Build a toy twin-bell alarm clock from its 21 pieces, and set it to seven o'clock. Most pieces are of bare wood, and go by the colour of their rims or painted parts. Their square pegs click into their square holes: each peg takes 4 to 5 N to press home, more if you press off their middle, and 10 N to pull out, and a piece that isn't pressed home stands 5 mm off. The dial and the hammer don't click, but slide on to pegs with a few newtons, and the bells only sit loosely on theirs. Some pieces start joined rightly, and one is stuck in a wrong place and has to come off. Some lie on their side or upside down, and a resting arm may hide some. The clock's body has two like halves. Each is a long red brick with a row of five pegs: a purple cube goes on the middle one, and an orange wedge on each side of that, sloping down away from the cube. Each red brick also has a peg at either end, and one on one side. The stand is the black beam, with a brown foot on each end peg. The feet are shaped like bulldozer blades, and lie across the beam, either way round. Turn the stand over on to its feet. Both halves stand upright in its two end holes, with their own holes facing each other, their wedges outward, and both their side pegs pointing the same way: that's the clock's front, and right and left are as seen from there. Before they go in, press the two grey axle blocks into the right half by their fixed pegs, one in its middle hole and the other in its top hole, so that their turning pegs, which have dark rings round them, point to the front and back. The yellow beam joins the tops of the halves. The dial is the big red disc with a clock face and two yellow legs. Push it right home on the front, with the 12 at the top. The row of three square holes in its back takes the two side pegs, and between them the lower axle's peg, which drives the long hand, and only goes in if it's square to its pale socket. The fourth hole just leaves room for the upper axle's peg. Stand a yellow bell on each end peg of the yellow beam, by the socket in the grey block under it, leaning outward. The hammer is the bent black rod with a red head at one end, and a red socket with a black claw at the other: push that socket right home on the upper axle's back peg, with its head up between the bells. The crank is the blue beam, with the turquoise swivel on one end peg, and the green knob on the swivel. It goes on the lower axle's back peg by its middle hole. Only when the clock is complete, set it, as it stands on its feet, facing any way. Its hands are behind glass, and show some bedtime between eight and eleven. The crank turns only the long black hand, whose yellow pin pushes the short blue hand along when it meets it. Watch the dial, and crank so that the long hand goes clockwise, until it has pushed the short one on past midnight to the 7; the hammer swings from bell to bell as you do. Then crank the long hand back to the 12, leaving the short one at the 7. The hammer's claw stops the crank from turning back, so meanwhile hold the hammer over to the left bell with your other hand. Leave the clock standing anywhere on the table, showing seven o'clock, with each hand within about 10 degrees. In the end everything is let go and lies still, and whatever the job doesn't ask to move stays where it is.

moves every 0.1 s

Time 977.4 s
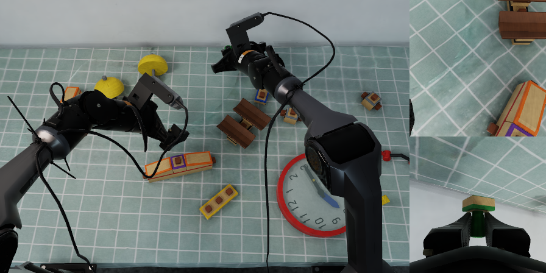C566 R520695400470565570410505457016 L488677341555579529565482426098

R554476505505511505490 L566510544506521486500
R551480490508512507490 L566514543507519485500
R546479484511513508490 L565517542508518485500
R539481482512512507490 L558518536509516486500
